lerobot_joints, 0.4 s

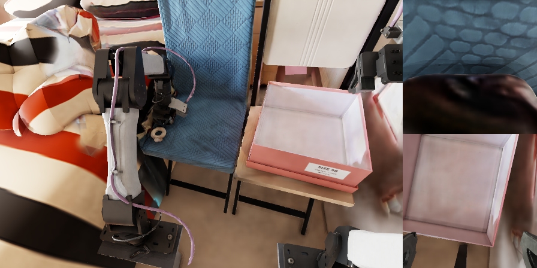R joints -12 75 90 -78 -6 -11, 282 -274 305, 46 0 -89, 1 -100 0, 90. L joints 5 136 105 -60 -11 92, 444 306 15, -3 19 -98, -100 -6 1, 75. Camera -82 -5 559, 63 19 -76, 18 -98 -10
{"right_j1.pos": -12.3, "right_j2.pos": 75.4, "right_j3.pos": 90.3, "right_j4.pos": -77.9, "right_j5.pos": -5.6, "right_j6.pos": -11.2, "right_grip.pos": 100, "left_j1.pos": 5.5, "left_j2.pos": 135.7, "left_j3.pos": 105.2, "left_j4.pos": -59.8, "left_j5.pos": -11.1, "left_j6.pos": 92.2, "left_grip.pos": 83}

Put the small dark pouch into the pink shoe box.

{"right_j1.pos": -12.3, "right_j2.pos": 75.4, "right_j3.pos": 90.3, "right_j4.pos": -77.9, "right_j5.pos": -5.6, "right_j6.pos": -11.2, "right_grip.pos": 100, "left_j1.pos": -2.7, "left_j2.pos": 131.2, "left_j3.pos": 110.7, "left_j4.pos": -70.1, "left_j5.pos": -8.7, "left_j6.pos": 82.6, "left_grip.pos": 78}
